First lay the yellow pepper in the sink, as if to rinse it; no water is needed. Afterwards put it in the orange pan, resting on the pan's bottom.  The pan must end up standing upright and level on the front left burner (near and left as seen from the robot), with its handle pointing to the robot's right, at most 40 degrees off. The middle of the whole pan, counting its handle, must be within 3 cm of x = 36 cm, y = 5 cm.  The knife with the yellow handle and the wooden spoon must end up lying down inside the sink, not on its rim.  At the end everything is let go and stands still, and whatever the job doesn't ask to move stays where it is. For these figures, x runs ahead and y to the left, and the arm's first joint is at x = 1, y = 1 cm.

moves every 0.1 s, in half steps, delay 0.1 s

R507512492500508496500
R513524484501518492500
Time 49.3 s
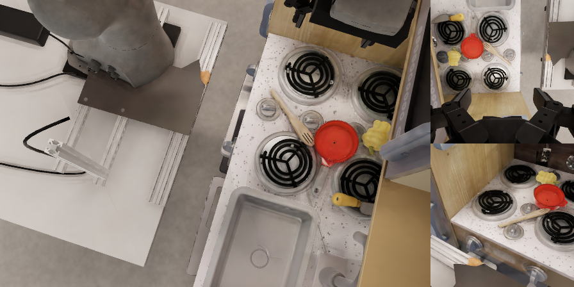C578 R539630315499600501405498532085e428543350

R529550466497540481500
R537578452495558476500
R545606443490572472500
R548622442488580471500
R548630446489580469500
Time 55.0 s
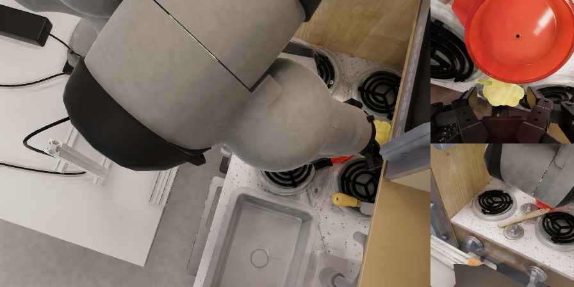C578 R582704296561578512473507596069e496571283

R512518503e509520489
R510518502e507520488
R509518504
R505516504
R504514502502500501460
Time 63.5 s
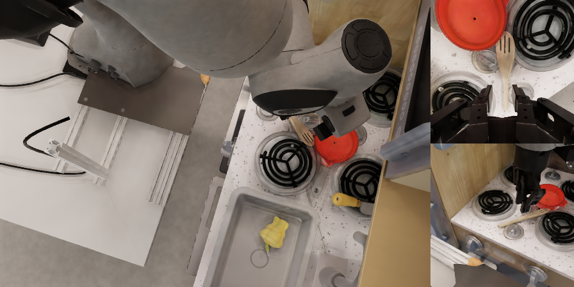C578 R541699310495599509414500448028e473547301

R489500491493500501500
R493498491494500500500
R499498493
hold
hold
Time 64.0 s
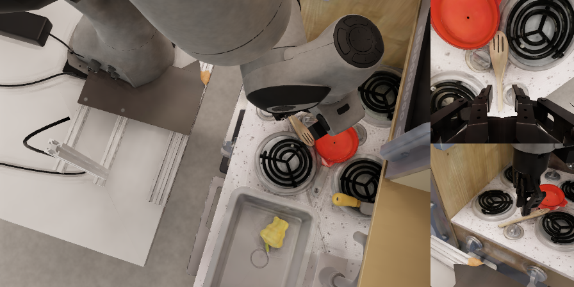C578 R538699309494600505415498447028e474545304

R503500503
R502500505
R502500505
R502500505
R502500505
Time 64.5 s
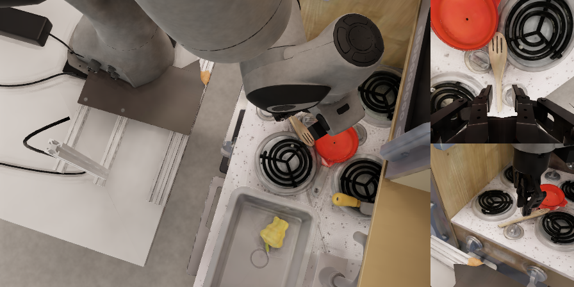C578 R538699309494600505415498448028e474545304

R502500505
R502500505
R502500505
R502500505
R502500505
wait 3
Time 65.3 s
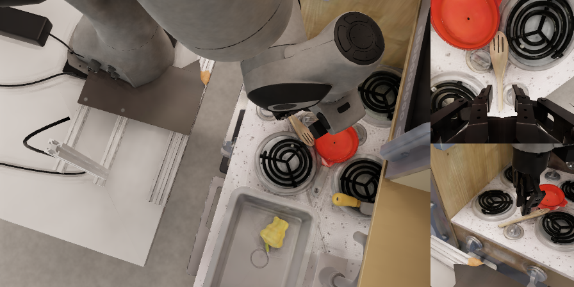C578 R539699309495600505415498448028e474545304

hold
R502514501
R504526502504500500500
R503536503
R509544506505500498500
R514540503
R518536499
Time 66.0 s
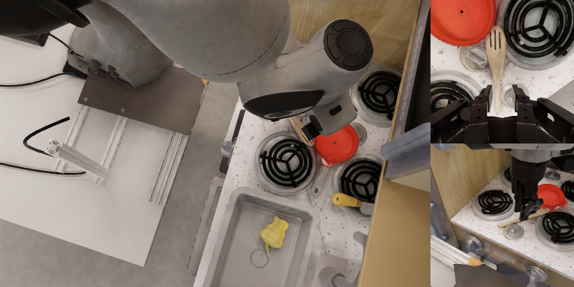C578 R537703310495600506415499448028e476548300

R517528494
R519522490
R518518488
R518514488
R515512489
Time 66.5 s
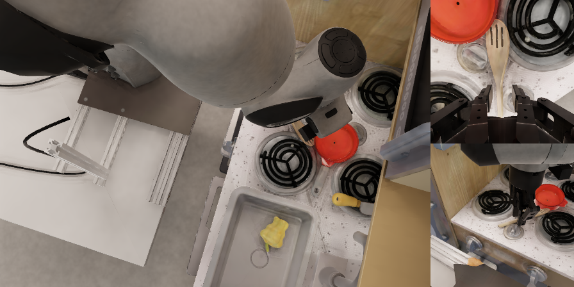C578 R537707311496600508415500448028e479551295

R515508489
R514508486
R512508486
R512508486
R512508486
R512510486499500502472
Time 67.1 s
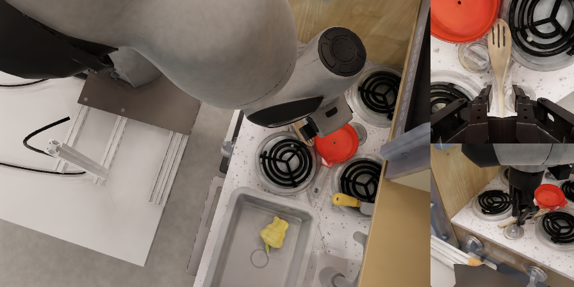C578 R537708312496600508414501448028e479552295

R512510486499500502472
R512510486499500502472
R519504475498500499487e505506493
R516506472497500501493
R512506477497498501492
